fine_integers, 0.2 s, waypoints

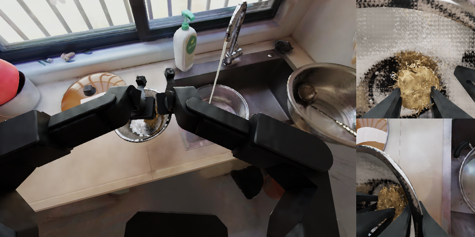R 556 35 327, 38 39 -84, 30 -91 -29, 10. L 529 92 306, 21 -23 -95, -7 -97 22, 37. Camera 247 -35 811, 47 4 -88, 4 -100 -2
55636,3540,32689,-26927,-3315,-6299,965,52906,9194,30593,28998,-706,3160,3655

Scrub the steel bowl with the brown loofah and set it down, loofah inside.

55643,3341,32689,-26919,-3346,-6280,0,54309,11750,29593,30577,-798,4006,2028
